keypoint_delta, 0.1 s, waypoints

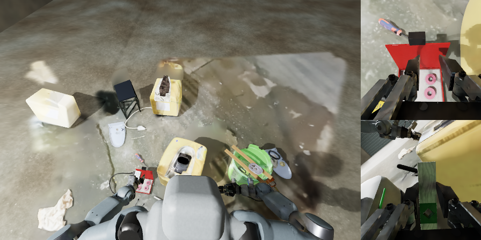R 243 1171 307, -96 27 9, 22 49 84, 26. L -306 1267 445, 11 73 67, 98 1 -18, 28. Camera 1475, 0 79 62, 100 1 0

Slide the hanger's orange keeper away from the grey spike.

R382466505505503490487473450 L563513398535493496493495512
